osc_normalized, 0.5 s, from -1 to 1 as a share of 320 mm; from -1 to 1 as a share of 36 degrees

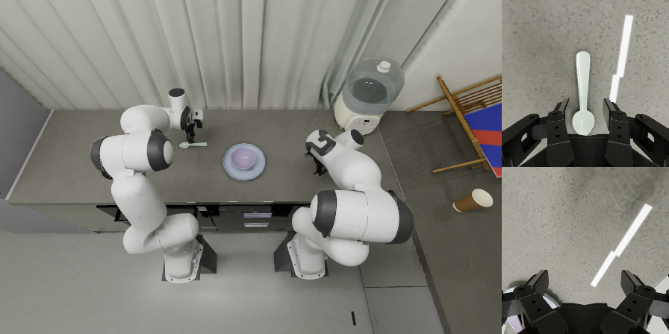R 362 -332 130, 16 29 -94, -89 -36 -27, 85. L 567 284 89, 0 0 -100, -100 -7 0, 40. Camera -186 1 1137, 47 -3 -88, -3 -100 2

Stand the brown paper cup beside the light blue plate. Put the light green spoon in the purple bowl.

[-0.096, -0.403, 0.005, 0.235, 0.089, -0.590, -1.00, 0.000, 0.000, 0.000, 0.000, 0.000, 0.000, 0.06]
